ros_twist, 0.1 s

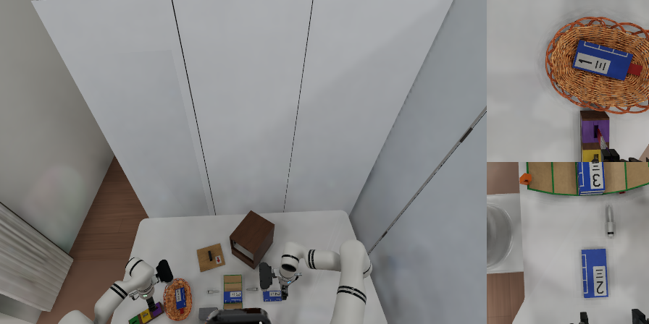R 286 -180 112, 0 0 -100, 100 -1 0, 54. L 254 378 107, -8 14 -99, -87 -50 0, 2. Camera -48 -35 1271, 69 -1 -72, -4 -100 -3

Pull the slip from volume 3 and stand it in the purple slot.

right_twist: {linear: {x: 0.006, y: 0.003, z: 0.003}, angular: {x: 0.00, y: 0.00, z: 0.00}}
right_gripper: {position: 0.055}
left_twist: {linear: {x: 0.001, y: 0.006, z: -0.028}, angular: {x: 0.00, y: 0.00, z: 0.00}}
left_gripper: {position: 0.000}
